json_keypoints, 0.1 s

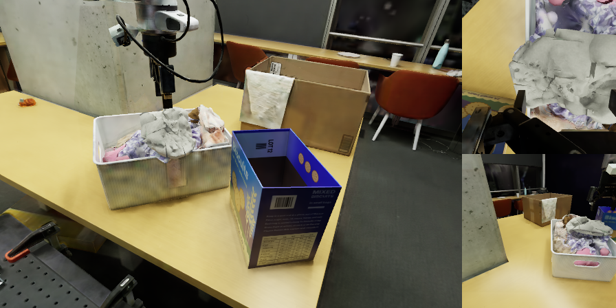R 647 50 286, 0 -2 -100, 56 83 -2, 88. Camera 174 -438 542, 74 43 -51, 54 -84 7
{"arm": {"points": [647.2, 51.6, 406.3, 616.6, 4.6, 287.2, 676.9, 94.4, 285.4]}}

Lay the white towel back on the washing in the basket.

{"arm": {"points": [626.4, 48.7, 466.9, 595.9, 3.2, 347.2, 656.4, 93.2, 346.7]}}
